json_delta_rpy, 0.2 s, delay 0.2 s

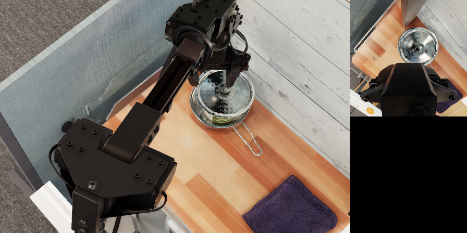R 335 147 144, 2 0 -100, 74 -67 1, 39. Camera 17 -147 852, 30 35 -89, 76 -65 0

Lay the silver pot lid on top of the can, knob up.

{"done": true}
